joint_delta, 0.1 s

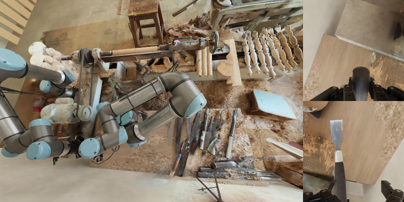R joints -132 -150 149 -114 -96 11, -241 -313 198, -26 36 -89, -81 -59 -1, 87. L joints -36 -68 86 -107 -93 -76, -273 -195 175, -3 4 -100, 77 64 0, 31. Camera 8 -715 900, 20 27 -94, 36 -92 -18

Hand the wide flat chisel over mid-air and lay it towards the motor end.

R460489472581555394501 L476494539459556383469
